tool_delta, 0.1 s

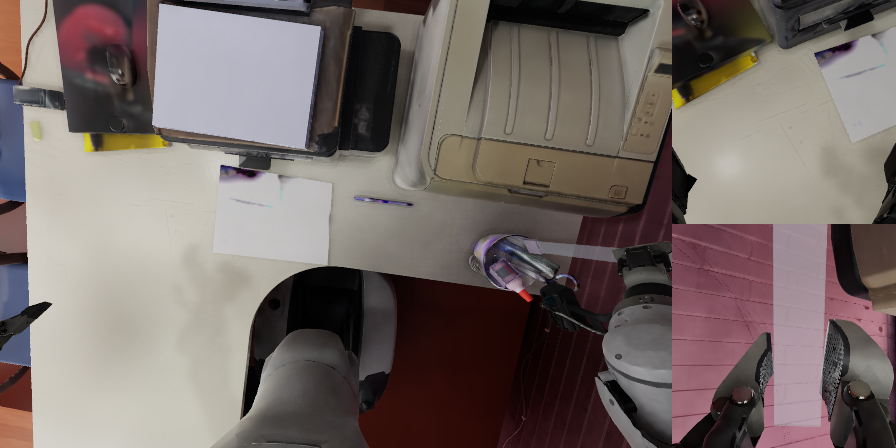R 439 443 -111, 58 76 30, -48 2 88, 30. L -495 387 -137, 39 55 73, 88 1 -48, 121. Camera 747, -5 99 -14, 100 5 0

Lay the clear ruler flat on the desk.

R488501489500499500496
